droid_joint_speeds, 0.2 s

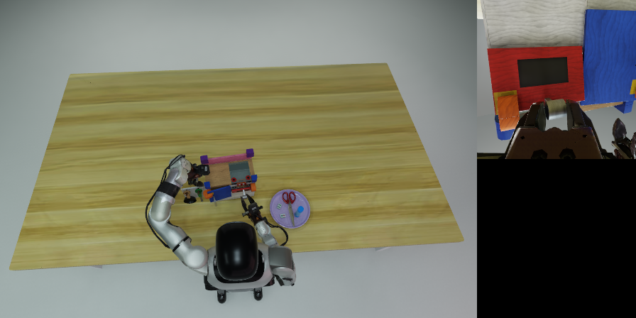R joints 10 -12 26 -5 7 -11 3, 292 -38 158, 91 42 -1, -42 91 0, 20. L joints -97 60 -86 23 -36 30 -80, 333 141 274, 4 -36 -93, 99 12 0, 38. Camera -110 -7 1299, 46 -1 -89, -4 -100 -1

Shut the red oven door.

[0.02, 0.01, 0.01, 0.03, -0.01, -0.05, -0.01, 0.83, 0.00, 0.00, 0.00, 0.00, 0.00, 0.00, 0.00, 0.51]
